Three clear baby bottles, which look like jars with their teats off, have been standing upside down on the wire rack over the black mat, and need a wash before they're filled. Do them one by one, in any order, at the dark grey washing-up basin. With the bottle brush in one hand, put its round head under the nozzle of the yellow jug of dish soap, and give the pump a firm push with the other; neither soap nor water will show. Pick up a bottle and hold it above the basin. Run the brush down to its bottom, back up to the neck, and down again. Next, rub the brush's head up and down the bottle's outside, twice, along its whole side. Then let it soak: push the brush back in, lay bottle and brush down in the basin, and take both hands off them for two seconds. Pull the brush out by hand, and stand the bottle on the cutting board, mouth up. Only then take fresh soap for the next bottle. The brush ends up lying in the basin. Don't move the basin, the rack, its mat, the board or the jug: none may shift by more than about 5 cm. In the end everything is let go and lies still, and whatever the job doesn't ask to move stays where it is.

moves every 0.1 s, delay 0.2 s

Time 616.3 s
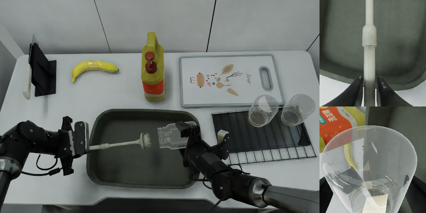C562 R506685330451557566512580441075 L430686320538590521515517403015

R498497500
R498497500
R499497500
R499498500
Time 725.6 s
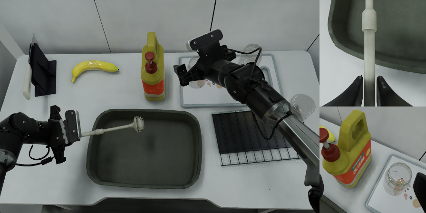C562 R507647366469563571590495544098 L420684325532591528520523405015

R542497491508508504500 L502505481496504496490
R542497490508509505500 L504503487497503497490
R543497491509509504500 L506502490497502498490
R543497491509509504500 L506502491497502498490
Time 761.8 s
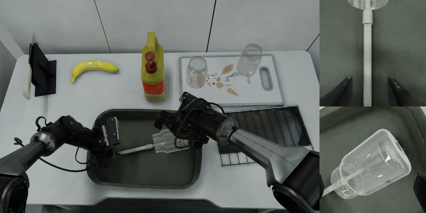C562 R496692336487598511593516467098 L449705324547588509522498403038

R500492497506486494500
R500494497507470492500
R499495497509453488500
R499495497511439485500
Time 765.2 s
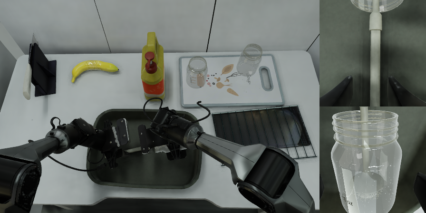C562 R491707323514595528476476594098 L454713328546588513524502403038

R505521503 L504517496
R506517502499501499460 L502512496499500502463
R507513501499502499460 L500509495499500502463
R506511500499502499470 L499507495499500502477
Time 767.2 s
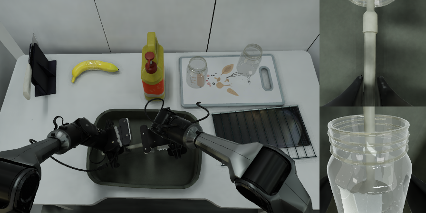C562 R493708324515595528476476594075 L455710327544589512524501403015

R498495501 L502498500
R499498500
hold
hold
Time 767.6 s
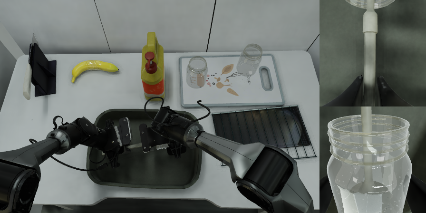C562 R492707324514595528476476594075 L456709327545589512523501403015

hold
R500495500502500500490 L500492500500500501490
R500489500504500501490 L499485500500500502490
R502478500508500503490 L494470499501500504490
R504471501512500503490 L489459498502500506490
R508474501514500503490 L479463495503500506490
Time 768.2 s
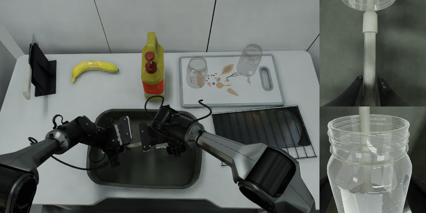C562 R492703325512595530478473594075 L456705327543589513523503403015

R509479502514499503490 L472473493504500505490
R513487504512499502490 L466484491505500503490
R515491505512499502490 L463490492505499502490
R516493505511499502490 L470494491503500502490
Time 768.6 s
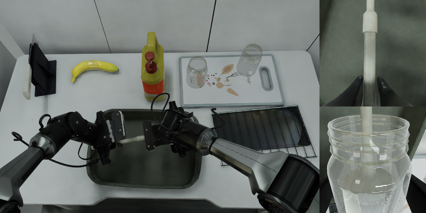C562 R496695325510590543479460589075 L449692326539590518523509403015

R517493505511499502490 L478495492
R517493508511500504490 L483495494
R516494510511501506490 L484495494
R515495516509504512490 L489497496
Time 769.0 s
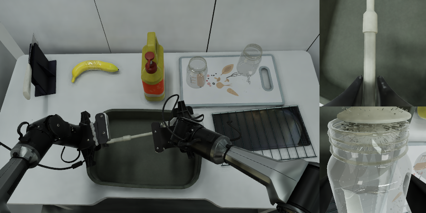C562 R502692327508585552480450584075 L441689325538590521523513403015

R513495520507506517490 L494499498
R511495523506508521490 L497500500
R510495524506508522490 L498500501
R510496524506508522490 L498500501
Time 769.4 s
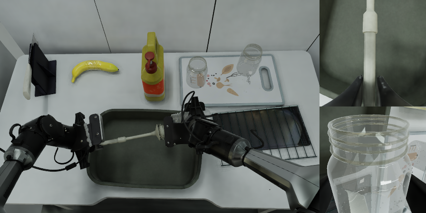C562 R507689333499581559494441580075 L438688323538590520522512403015

R510496524506508522490 L498501501
R510495524506508523490 L503503502499500500490
R509495524506508523490 L508506502499501499490
R509495524506507524490 L518512504497501498490
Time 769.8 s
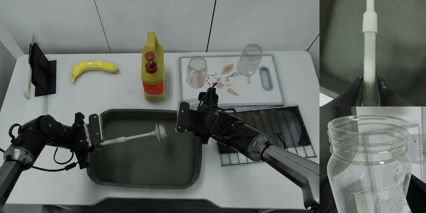C562 R510686342488575565518437576075 L438688323538590520522512403015

R509495524505507524490 L527518506496502497490
R510495524505506524490 L532522508495501496490
R510495524505507524490 L533524509495500496490
R510498524504507525490 L530528509496500497490
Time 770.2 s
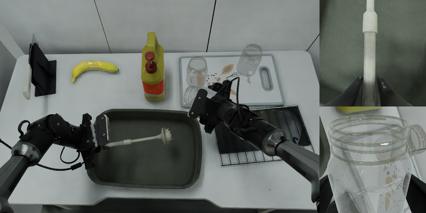C562 R515682351477566572540439568075 L445693323540590514518507402015

R510502524502507525490 L527532508497500497490
R511505524502506525490 L519536507
R511507523502505525490 L514539505499499499490
R511507523502504525490 L507534502
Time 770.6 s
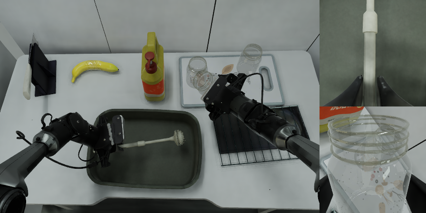C562 R521678361469554578562449560075 L453702326544590509517502402015

R511507523502504525490 L503528499
R511508523502503526490 L501517499
R511507523503502526490 L501511497
R511506524504501526490 L501507497
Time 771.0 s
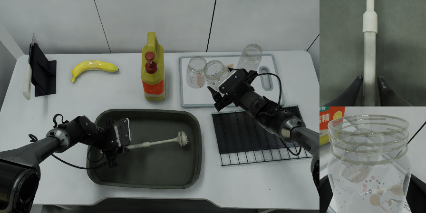C562 R527678369464544582576463554075 L455710327544589510518503402015

R511504525506501526490 L500507496
R509510525506500524490 L500507496
R506516523506499521490 L500506496
R504514517504499516490 L500505497
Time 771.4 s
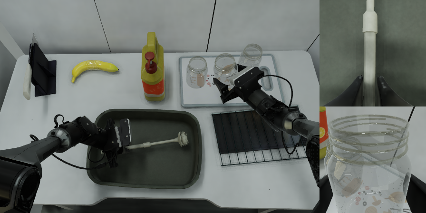C562 R534680378457529586586484549075 L455711327544589510518503402015

R501515511503499510490 L500503498
R499513508502499507490 L500502499
R498514506502499505490
R498513505502499504490
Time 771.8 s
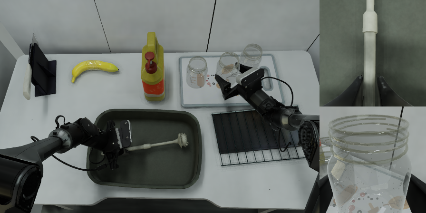C562 R536685383454521586587493548075 L455712326543590510518502402015

R498511504502499503490
R498507503502499503490
R499506502
R499507502
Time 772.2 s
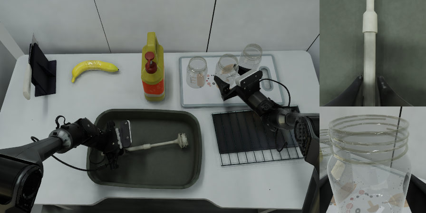C562 R536689384453520586587495549075 L455712326543590510519502402015

R499508502
R498507502
R498504501
R498502501
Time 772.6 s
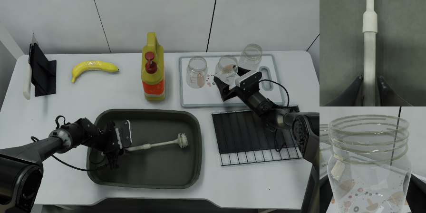C562 R536691385453520586587495549075 L455712326543590510518502402015

R498500500
hold
R498500500
R498500500
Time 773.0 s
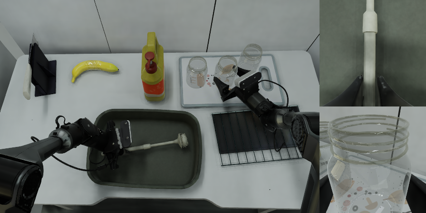C562 R537692385453520586587495549075 L455712326543590510518502402015

hold
hold
hold
hold
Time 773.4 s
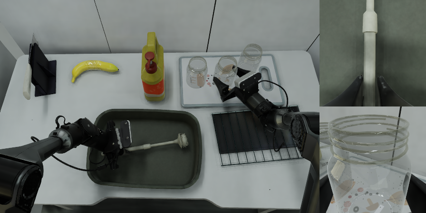C562 R536692385452518586587496549075 L455712326543590510518502402015

hold
R500503499 L500502500
R500506499499500499490 L500505499
R500511499 L501509499500499499490
R500514500 L501512498
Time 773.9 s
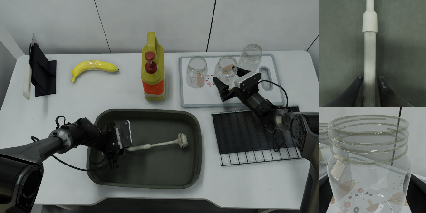C562 R536692385452518586587496549075 L455713326543590509518502402015

R500514500 L501512499
R500512500499500499490 L501510499500499499490
R500507500500500499525 L500505500500499500532
R500502500500500499525 L500502500500499500532
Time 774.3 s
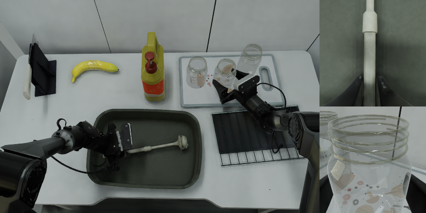C562 R536697385452519586587496549075 L455716325544589510519501402015

R500501499500500500519 L500501500500499500525
R500502499 L500501499500500500505
R502499496 L497496498
R504496493 L495491498
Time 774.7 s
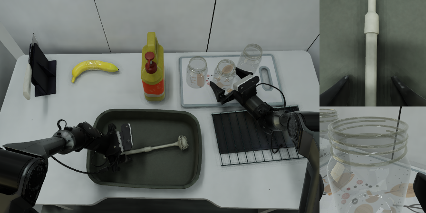C562 R536697385452518586587495549098 L456717326544589510520501402045

R508486487 L490480497
R511477481 L486469495
R512470477 L483462495
R512469474 L482459495
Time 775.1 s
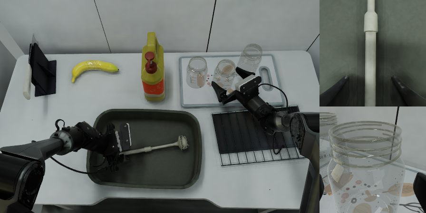C562 R539693383454518587588495548098 L453713325544589510519502402045

R513472472497499499500 L482458497
R515476470497499499500 L481458497
R516481468497499499500 L481459497
R516486469497499499500 L483462497
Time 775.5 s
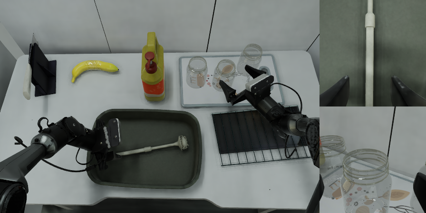C562 R543681376454517587588494548098 L448700324544589510519501402045

R511492474497499499500 L487471498
R508493478497499500500 L490479498
R506494480497498500500 L493485499
R506494482 L494487500
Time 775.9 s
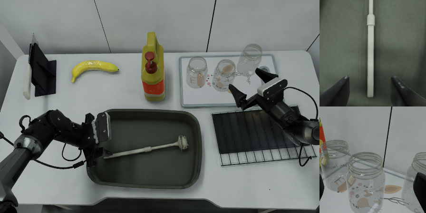C562 R548677369454518587588494548098 L444692323545589510519501402045

R505496484 L495489501
R503497485 L495490501
R501499487 L496491501
R501499488 L497492501
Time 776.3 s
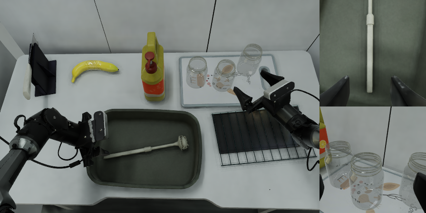C562 R551674365454519587587494548098 L443690323545589509519500402045

R501499488 L497493501
R502498488 L498494502
R501499489 L498494502
R500500491 L498495501
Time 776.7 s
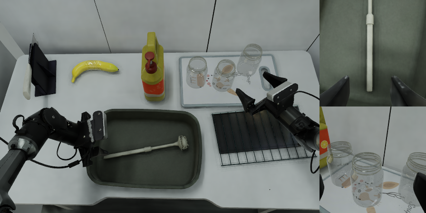C562 R552673363454519587587494548098 L442689323545589509519501402045

R498502492 L499497500
R498502493
R498503494
R498503494
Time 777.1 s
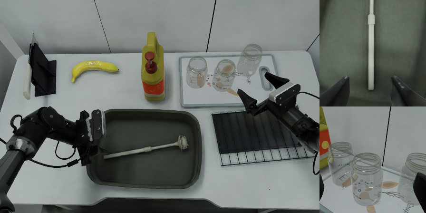C562 R552672362453519587587494548098 L442688323544589510519501402045

R497503494
R498502495
R499501497
hold
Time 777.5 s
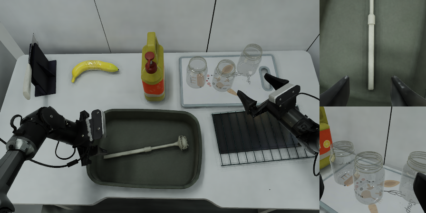C562 R552673361453519586587495549098 L442688323544589510519501402045

hold
hold
hold
hold
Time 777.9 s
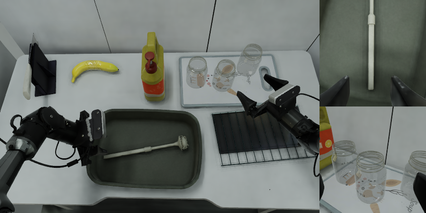C562 R552672360452520586587495549098 L442688323544589510519501402045

hold
hold
hold
hold
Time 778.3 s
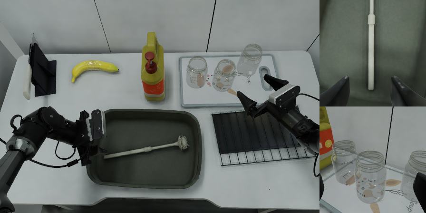C562 R552672360452520586587495549098 L442688323544589510519501402045

hold
hold
hold
hold
